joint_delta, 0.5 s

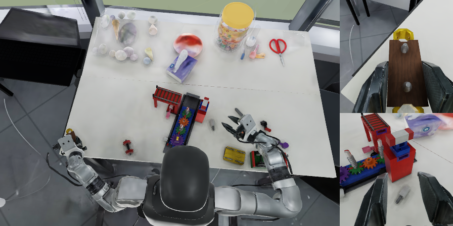R joints -5 -84 1 -15 71 13 34, 298 -172 159, 61 70 -38, 75 -66 0, 33. L joints 1 23 60 -11 -10 50 -24, 194 458 43, 72 48 -50, 55 -83 -1, 34. Camera -41 37 993, 39 2 -92, 9 -100 2

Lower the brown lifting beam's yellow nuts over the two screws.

R500500500500500500500499 L501508508476492535500486
